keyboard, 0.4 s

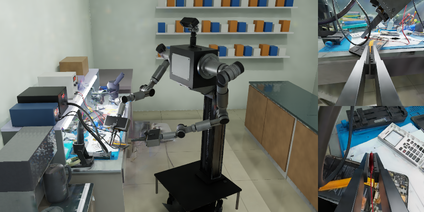R -304 827 1583, -22 72 -66, -95 0 32, 8. L -163 814 1596, -98 17 7, 7 0 100, 3. Base. Camera 861, 0 34 94, 100 0 0

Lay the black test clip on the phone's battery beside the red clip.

R> d28 r13 w23 k1 q9 x5
